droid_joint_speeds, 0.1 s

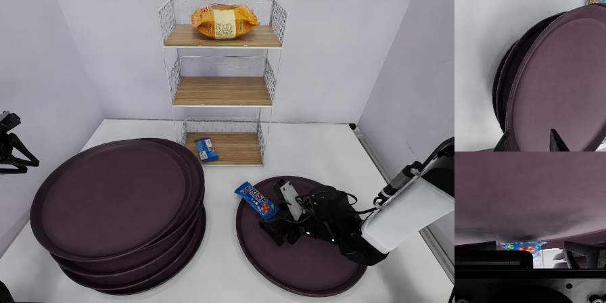R joints 42 107 25 50 -5 2, 283 -125 31, 56 63 -53, -71 70 8, 92. L joints 28 80 75 -77 30 10, 268 444 227, 33 -36 -87, 18 -88 44, 33. Camera -84 5 589, 75 0 -66, 1 -100 1

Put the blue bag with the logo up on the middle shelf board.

[0.04, 0.07, 0.10, -0.01, 0.10, -0.10, 0.02, 0.00, 0.00, 0.00, 0.00, 0.00, 0.00, 0.65]
